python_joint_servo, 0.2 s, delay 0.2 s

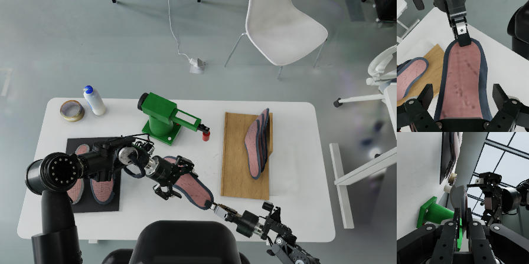R joints -14 -35 55 104 -88 17 29, 244 -83 170, 45 88 -13, -23 25 94, 11. L joints -101 16 39 -79 -57 -32 29, 299 -14 181, -20 -70 -69, -71 59 -39, 87. Camera 67 -31 1179, 40 -1 -92, 2 -100 2
right.servo_j([-0.245, -0.611, 0.962, 1.810, -1.535, 0.300, 0.499])
right.gripper.move(0.011)
left.servo_j([-1.769, 0.281, 0.684, -1.376, -1.003, -0.565, 0.509])
left.gripper.move(0.087)

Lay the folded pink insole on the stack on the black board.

right.gripper.move(0.000)
left.servo_j([-1.783, 0.220, 0.736, -1.365, -1.030, -0.580, 0.460])
left.gripper.move(0.052)
